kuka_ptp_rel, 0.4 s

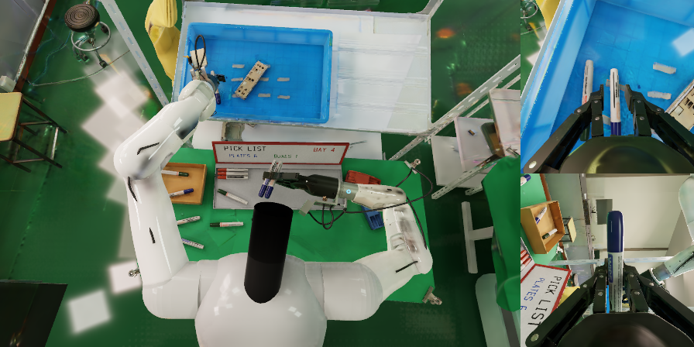R joints 55 -41 -31 67 -30 -80 -105, 346 -19 325, 17 98 0, -1 0 100, 16. L joints -138 74 99 -56 110 64 -150, 732 191 339, 71 5 -70, 20 -97 13, 32. Camera 32 10 1247, 33 -1 -94, 1 -100 1

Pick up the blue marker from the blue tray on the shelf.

R: GRIP(0.0)
L: PTP_REL {A1 1.26, A2 1.29, A3 -0.28, A4 4.40, A5 -0.51, A6 -1.60, A7 2.89}
L: GRIP(30.8)
